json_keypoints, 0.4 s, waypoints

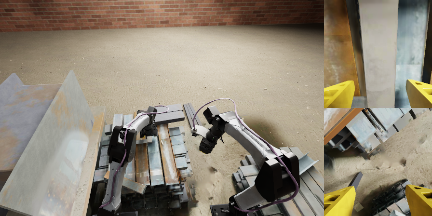R 281 -185 164, 10 17 -98, 85 -53 -1, 59. L 456 115 22, 16 1 -99, 5 -100 0, 59. Camera -110 63 858, 70 -4 -71, -7 -100 -1
{"right": {"points": [269.4, -205.7, 281.9, 248.0, -163.8, 164.6, 315.0, -206.0, 164.0]}, "left": {"points": [436.8, 114.3, 140.7, 458.0, 75.8, 22.3, 453.9, 154.5, 22.2]}}

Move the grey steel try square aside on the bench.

{"right": {"points": [269.5, -205.8, 281.9, 248.0, -163.9, 164.6, 314.9, -205.9, 164.0]}, "left": {"points": [436.7, 114.3, 137.9, 457.2, 75.8, 19.4, 453.3, 154.3, 19.3]}}
